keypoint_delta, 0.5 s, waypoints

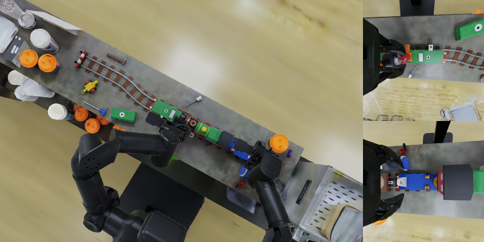R 334 1368 -60, 0 100 -1, 46 0 89, 81. L 2 1324 107, 14 95 29, 43 -32 84, 32. Camera 1438, 0 100 8, 100 0 0

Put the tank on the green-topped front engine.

R500500500498500496502500504 L498490496503499504499501496
